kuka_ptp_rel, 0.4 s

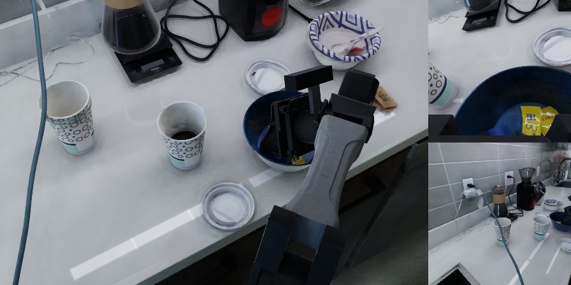R joints -4 148 141 -59 -51 -38, 552 75 30, 31 76 -58, 78 -55 -30, 38. Camera -2 -5 813, 54 19 -82, 33 -94 0

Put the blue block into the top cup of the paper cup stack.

PTP_REL {A1 -0.02, A2 -0.49, A3 -0.93, A4 0.64, A5 -0.12, A6 0.16}
GRIP(24.7)
